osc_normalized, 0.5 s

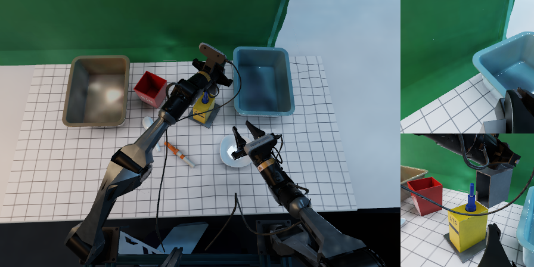R 327 -178 190, 90 42 -14, 42 -91 0, 39. L 558 -128 196, 73 -53 -44, -60 -80 -1, 3. Camera 73 -32 878, 33 -2 -94, -3 -100 1

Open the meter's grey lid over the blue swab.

[0.000, 0.000, 0.000, 0.000, 0.000, 0.000, 0.19, -0.001, -0.002, 0.002, 0.000, 0.000, 0.000, 0.95]
